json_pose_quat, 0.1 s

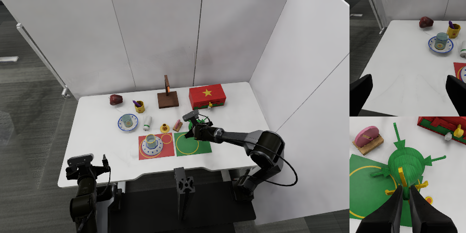R 287 -126 136, 55 -7 -83, 31 -91 28, 11. L 111 344 244, 83 22 -52, 19 -98 -10, 100. Camera -181 10 975, 55 -2 -84, -7 -100 -1
{"right": {"position": [0.287, -0.126, 0.136], "rotation": [0.094, 0.939, 0.191, 0.272], "gripper": 0.011}, "left": {"position": [0.111, 0.344, 0.244], "rotation": [0.090, -0.870, -0.062, -0.482], "gripper": 0.100}}

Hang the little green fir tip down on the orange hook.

{"right": {"position": [0.287, -0.125, 0.139], "gripper": 0.000}, "left": {"position": [0.113, 0.343, 0.246], "rotation": [0.084, -0.870, -0.065, -0.482]}}
